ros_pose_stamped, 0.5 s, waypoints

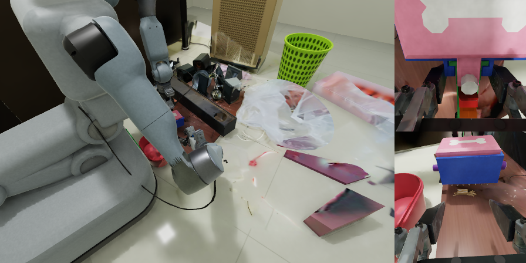R 286 -52 94, 8 90 -42, 100 -9 0, 60. L 319 146 92, 1 7 -100, -99 14 0, 48. Camera -97 -660 893, 43 53 -74, 77 -63 0
right_pose: {position: {x: 0.2863, y: -0.0520, z: 0.0939}, orientation: {x: -0.623, y: -0.567, z: -0.398, w: 0.364}}
right_gripper: {position: 0.0595}
left_pose: {position: {x: 0.3195, y: 0.1456, z: 0.0922}, orientation: {x: -0.656, y: 0.754, z: 0.022, w: 0.028}}
left_gripper: {position: 0.0480}

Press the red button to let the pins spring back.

right_pose: {position: {x: 0.2871, y: -0.0628, z: 0.0929}, orientation: {x: -0.624, y: -0.567, z: -0.398, w: 0.362}}
right_gripper: {position: 0.0605}
left_pose: {position: {x: 0.3244, y: 0.1357, z: 0.0915}, orientation: {x: -0.647, y: 0.762, z: 0.022, w: 0.028}}
left_gripper: {position: 0.0052}
